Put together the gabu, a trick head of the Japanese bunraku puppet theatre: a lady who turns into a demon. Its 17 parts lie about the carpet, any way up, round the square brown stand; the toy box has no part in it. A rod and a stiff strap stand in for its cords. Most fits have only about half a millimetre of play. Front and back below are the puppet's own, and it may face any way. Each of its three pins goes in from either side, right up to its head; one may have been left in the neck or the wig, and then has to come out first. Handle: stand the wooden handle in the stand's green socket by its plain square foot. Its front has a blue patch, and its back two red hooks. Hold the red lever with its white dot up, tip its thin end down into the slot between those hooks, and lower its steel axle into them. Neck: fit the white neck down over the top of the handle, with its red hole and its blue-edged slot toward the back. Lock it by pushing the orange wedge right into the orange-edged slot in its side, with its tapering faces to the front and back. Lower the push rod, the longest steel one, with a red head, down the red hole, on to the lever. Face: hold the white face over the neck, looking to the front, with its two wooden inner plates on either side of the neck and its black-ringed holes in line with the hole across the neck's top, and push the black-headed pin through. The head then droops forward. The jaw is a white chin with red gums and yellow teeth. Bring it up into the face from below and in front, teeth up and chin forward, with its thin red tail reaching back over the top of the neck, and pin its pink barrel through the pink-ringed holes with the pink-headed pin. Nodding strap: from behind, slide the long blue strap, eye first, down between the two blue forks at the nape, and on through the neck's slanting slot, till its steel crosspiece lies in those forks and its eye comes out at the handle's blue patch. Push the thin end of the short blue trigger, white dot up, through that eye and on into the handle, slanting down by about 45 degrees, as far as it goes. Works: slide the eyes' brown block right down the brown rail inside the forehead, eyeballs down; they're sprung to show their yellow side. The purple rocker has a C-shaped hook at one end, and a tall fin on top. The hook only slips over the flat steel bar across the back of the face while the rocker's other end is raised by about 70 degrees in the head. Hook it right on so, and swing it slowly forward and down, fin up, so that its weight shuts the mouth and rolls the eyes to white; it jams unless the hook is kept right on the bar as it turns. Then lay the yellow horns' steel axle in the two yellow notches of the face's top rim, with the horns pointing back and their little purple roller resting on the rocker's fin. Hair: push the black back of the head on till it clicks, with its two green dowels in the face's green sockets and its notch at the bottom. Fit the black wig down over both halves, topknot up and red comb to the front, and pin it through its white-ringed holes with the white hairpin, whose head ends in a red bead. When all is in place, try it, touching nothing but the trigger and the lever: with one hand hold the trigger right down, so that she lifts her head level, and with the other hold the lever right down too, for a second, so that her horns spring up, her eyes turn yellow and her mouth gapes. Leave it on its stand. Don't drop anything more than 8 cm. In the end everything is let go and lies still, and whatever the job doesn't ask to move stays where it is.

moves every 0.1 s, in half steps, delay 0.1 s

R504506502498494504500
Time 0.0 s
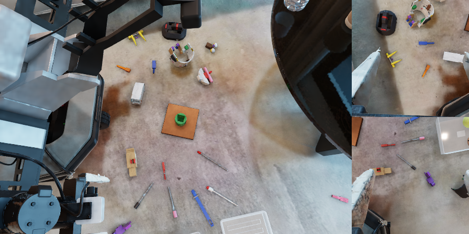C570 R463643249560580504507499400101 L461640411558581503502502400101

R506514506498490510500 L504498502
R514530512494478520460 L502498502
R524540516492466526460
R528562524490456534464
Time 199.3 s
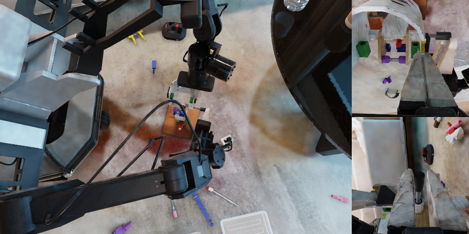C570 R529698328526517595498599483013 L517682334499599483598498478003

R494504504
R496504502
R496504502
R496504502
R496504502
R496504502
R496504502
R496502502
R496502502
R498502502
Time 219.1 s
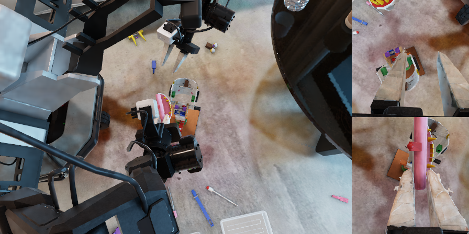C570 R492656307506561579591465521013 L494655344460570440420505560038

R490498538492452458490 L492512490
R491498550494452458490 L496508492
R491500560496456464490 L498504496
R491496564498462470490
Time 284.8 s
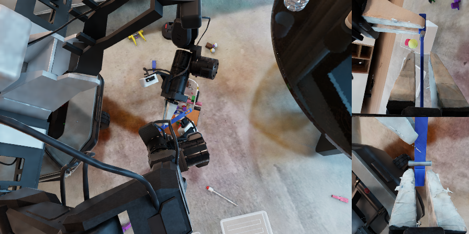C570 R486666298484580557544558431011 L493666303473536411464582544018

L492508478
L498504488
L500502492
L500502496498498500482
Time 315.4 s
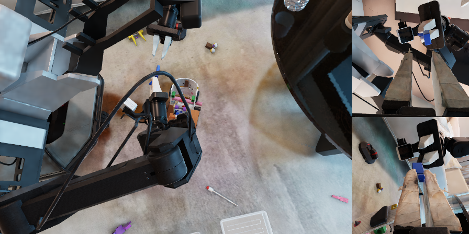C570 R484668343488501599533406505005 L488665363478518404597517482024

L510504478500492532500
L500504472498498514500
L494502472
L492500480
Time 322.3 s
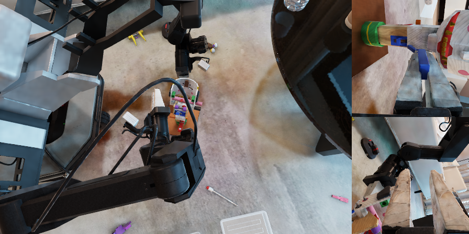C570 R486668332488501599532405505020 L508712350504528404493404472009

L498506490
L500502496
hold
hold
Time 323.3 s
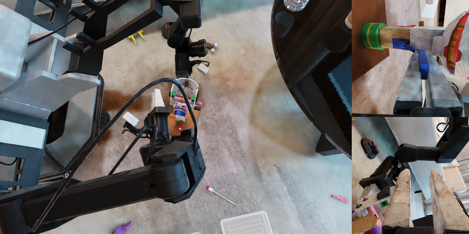C570 R486668332488501599532405505020 L508714348504527404492404472009

L498504494
hold
hold
hold
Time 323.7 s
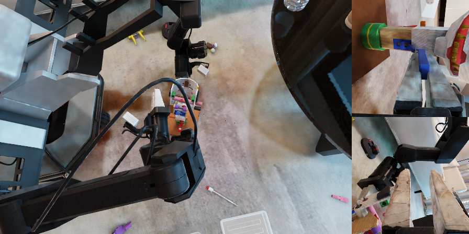C570 R486668332488501599532405505020 L508714347504527404492404473009

L500500498
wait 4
L498502500
hold
hold
hold
L500500500500498502493
hold
hold
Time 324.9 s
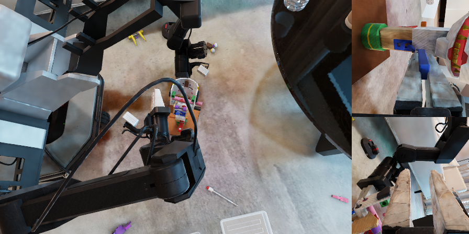C570 R486668332488501599532405505020 L509714347504527404492404472009

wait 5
L500498500
L502498500500500498493
hold
hold
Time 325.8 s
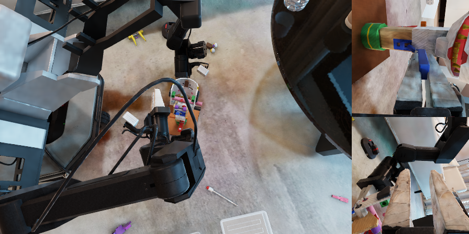C570 R486668332488501599532405505020 L508714347504527404492404472009

L500498500
hold
hold
hold
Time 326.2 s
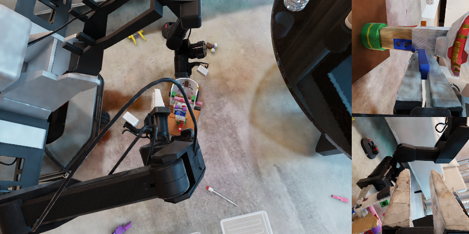C570 R486668332488501599532405505020 L508714347504527404492404472009

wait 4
L500502498
L498506496
L498506496
L498506494
L500506494
L502504494
L500506492
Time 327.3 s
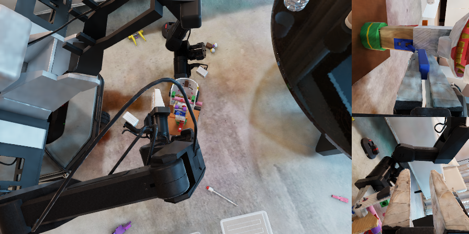C570 R486668332488501599532405505020 L507715345504527404492404472009

L500508492
L500506494
hold
hold
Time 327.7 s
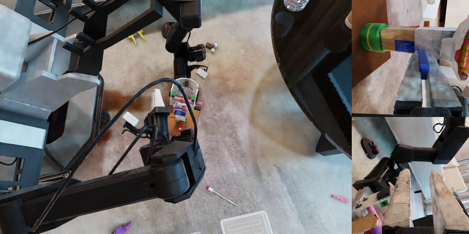C570 R486668332488501599532405505020 L507716344504527404492404472009

hold
L498506494
L496512488
L496516482
L496516482
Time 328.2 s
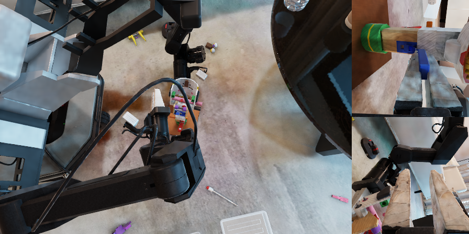C570 R486668332488501599532405505020 L507718343505528404492404472009

L496512486500500502493
L496510488
L498506488
L498506490
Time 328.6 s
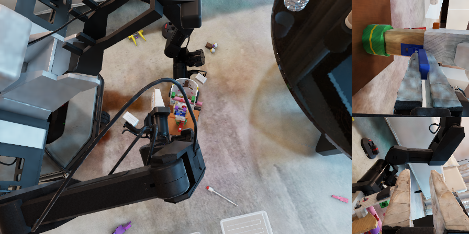C570 R486668332488501599532405505020 L506720340504528404492404472009

L500504494
L500504498
hold
hold
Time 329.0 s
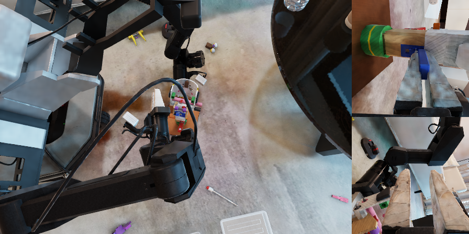C570 R486668332488501599532405505020 L507720340504527404493404473009

L498504498
L498504498
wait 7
L500500500
L500496502498498500493
L500496502498498500514
L500496502500500500506
hold
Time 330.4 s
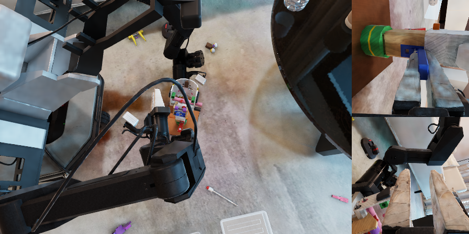C570 R486668332488501599532405505020 L507721340505527404493404473016

hold
hold
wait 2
L500494516
L500490532500500498500
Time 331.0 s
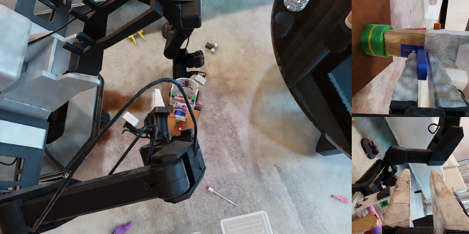C570 R486668332488501599532405505020 L506720340505527404494404473015

L500490544
L501490550
L500494532
L502498514
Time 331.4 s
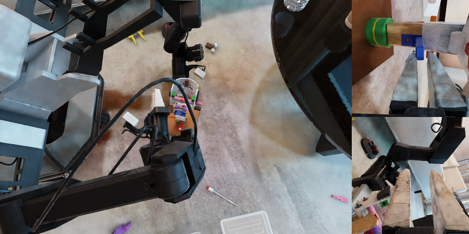C570 R486668332488501599532405505020 L506718348505528404494404472015

L502500504
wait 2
L506504514504498496500
L510510528510496492500
L519518562520492486520
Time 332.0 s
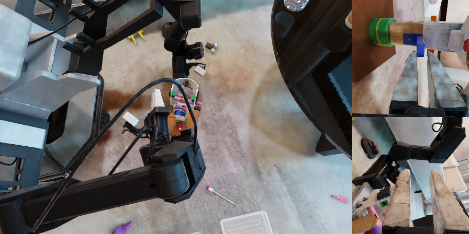C570 R486668332488501599532405505020 L507719350506529405491405470015

L527524588526490480520
L531528616532490474511
L533528630538490470500
L534524636540490468500
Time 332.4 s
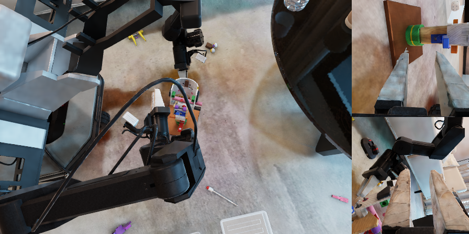C570 R486668332488501599532405505020 L512724370519546413476417450033

L530518636540490466500
L526516638542490468500
L522516640544492468500
L522510640544492466500
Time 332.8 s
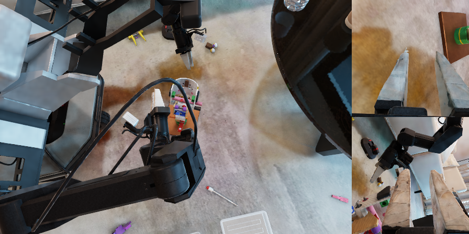C570 R486668332488501599532405505020 L518727396537562431460443428033

L522508640546492465500
L520506638546492465500
L518506638546490467500
L523512620542490472500
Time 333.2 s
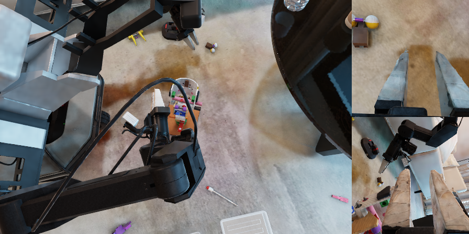C570 R486668332488501599532405505020 L524728423558568454454481413033

L527516600536492476500
L533524546520496486500
L532532502504498496500
L526528486
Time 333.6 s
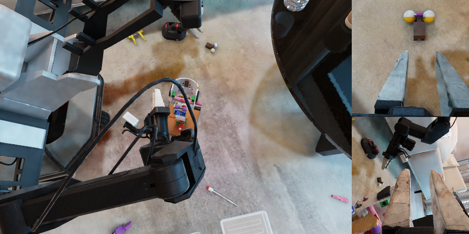C570 R486668332488501599532405505020 L530732435567567468456500410033

L518520486
L508512496
L506508498
L502506498
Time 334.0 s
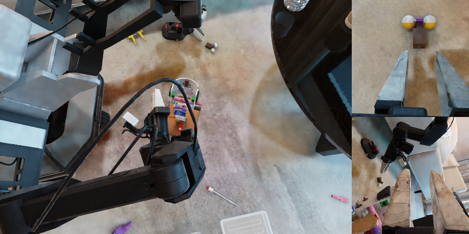C570 R486668332488501599532405505020 L532734434567567467456500410033

L500504498
L500504498
hold
L500504498
hold
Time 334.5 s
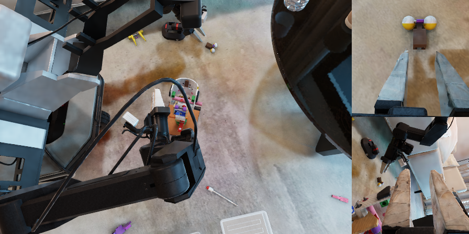C570 R486668332488501599532405505020 L533735433567567467456500410033

hold
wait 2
L510510498
L518520494500496500500
L526528488
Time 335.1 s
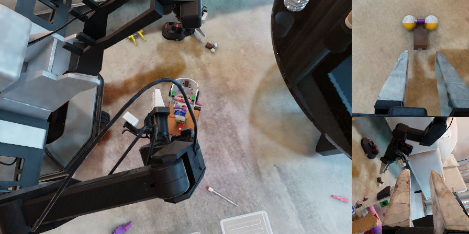C570 R486668332488501599532405505020 L534737433567567469457500410033

L530532482
L524522486
L516512490
L510506498
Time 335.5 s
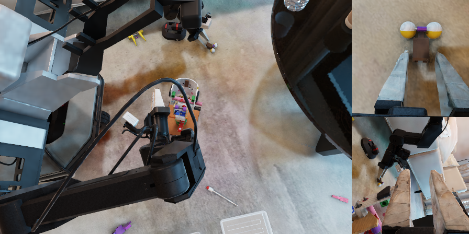C570 R486668332488501599532405505020 L538741431567567468458500409033

L506506500
L502502500500502500467
L500500498500502500467
L500500500500500500481
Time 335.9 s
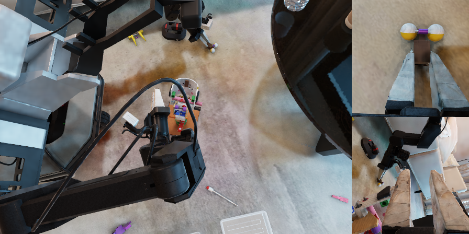C570 R486668332488501599532405505020 L539742431567567468458500409019

L500500500500500500482
L502500498500500498482
L500500500
hold
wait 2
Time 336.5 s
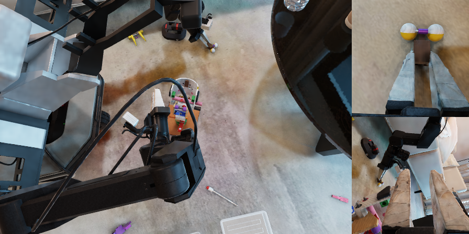C570 R486668332488501599532405505020 L539742431567567468457500410019

hold
R510504500498500510500 L500484500
R520508502498500518500 L500468500
R546514501496502532540 L508454472510504508490
R564522503494504544540 L519442446520506514490
R580526501491506554535 L515430402528516526490
